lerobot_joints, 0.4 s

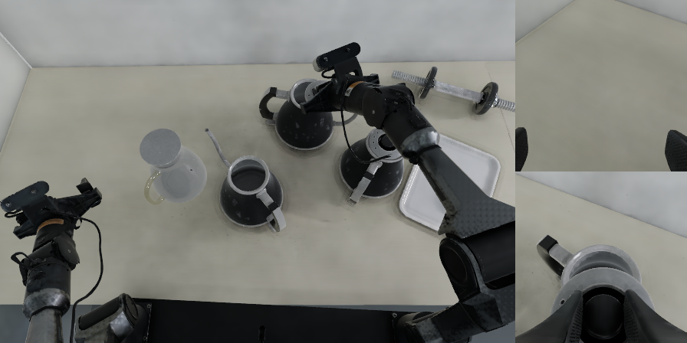R joints 20 101 -84 11 31 -14, 469 -108 242, 64 32 -70, 45 -89 0, 29. L joints 30 55 -19 -6 3 5, 238 441 180, 71 42 -57, 51 -86 0, 98. Camera 4 -2 869, 40 4 -92, 3 -100 -3
{"right_j1.pos": 20.1, "right_j2.pos": 101.2, "right_j3.pos": -83.6, "right_j4.pos": 11.5, "right_j5.pos": 30.8, "right_j6.pos": -13.9, "right_grip.pos": 29, "left_j1.pos": 29.8, "left_j2.pos": 54.8, "left_j3.pos": -18.5, "left_j4.pos": -5.5, "left_j5.pos": 3.1, "left_j6.pos": 5.4, "left_grip.pos": 99}

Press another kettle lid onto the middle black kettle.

{"right_j1.pos": 21.2, "right_j2.pos": 113.3, "right_j3.pos": -98.3, "right_j4.pos": 8.5, "right_j5.pos": 35.8, "right_j6.pos": -10.6, "right_grip.pos": 14, "left_j1.pos": 29.8, "left_j2.pos": 54.8, "left_j3.pos": -18.5, "left_j4.pos": -5.5, "left_j5.pos": 3.1, "left_j6.pos": 5.4, "left_grip.pos": 99}
